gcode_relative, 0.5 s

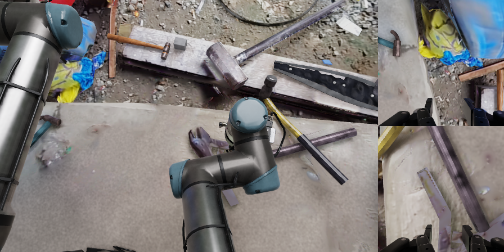R 444 -192 79, 0 0 -100, -100 8 0, 48. L 631 319 247, -1 0 -100, 98 -18 -1, 48. Camera 274 -113 911, 25 8 -97, 10 -99 -6

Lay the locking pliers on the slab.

T1 G91 G1 X0.3 Y4.7 Z-28.7 A0.0 B0.0 C0.0 S48.3
T2 G91 G1 X0.0 Y0.0 Z0.0 A0.0 B0.0 C0.0 S48.1
